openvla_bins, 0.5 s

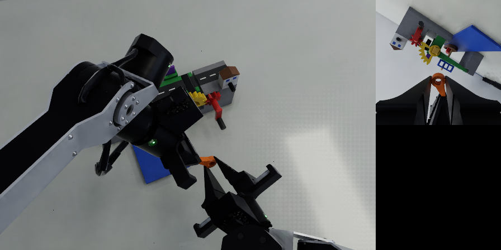R 45 73 521, -40 -64 65, -72 66 22, 21. L 11 56 498, 54 41 74, -39 -66 65, 9. Camera 636, 0 -42 -91

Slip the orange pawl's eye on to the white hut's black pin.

129 127 128 129 129 128 104 129 128 129 129 128 128 0
